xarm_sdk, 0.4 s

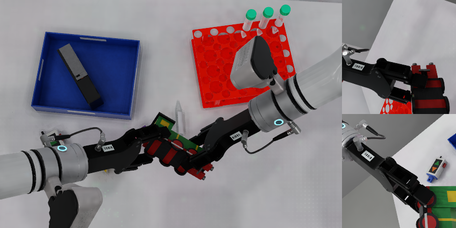R 309 -7 200, -27 71 -65, 76 -26 -60, 51. L 315 60 217, 28 -75 -59, -47 43 -77, 64. Camera 172 31 932, 27 0 -96, 0 -100 0
right.set_servo_cartesian([308.8, -6.7, 199.9, -137.5, -27.5, 47.8])
right.set_gripper_position(684)
left.set_servo_cartesian([315.5, 60.2, 217.2, -127.6, -13.1, -149.4])
left.set_gripper_position(850)

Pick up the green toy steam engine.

right.set_servo_cartesian([308.7, -6.6, 199.9, -137.5, -27.5, 47.9])
right.set_gripper_position(142)
left.set_servo_cartesian([317.9, 54.4, 210.1, -128.1, -12.9, -149.3])
left.set_gripper_position(317)
